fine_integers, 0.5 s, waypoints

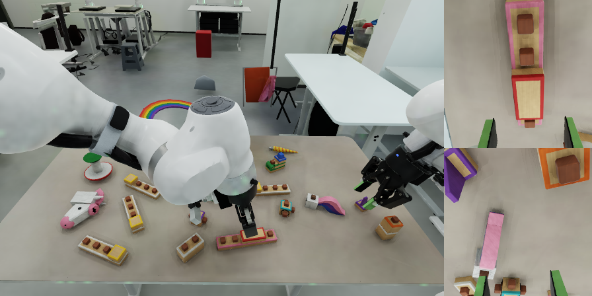R 338 -384 108, 3 37 -93, -100 3 -1, 54. L 275 -80 87, 5 -25 -97, 99 16 0, 53. Camera -69 1 584, 79 -2 -61, -1 -100 2
33769,-38385,10795,-19762,20365,3625,5406,27481,-8024,8662,18968,22351,-2433,5325

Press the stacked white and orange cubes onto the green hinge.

30095,-48759,8995,-22203,19475,2919,5423,27455,-7973,8649,18961,22319,-2441,5274
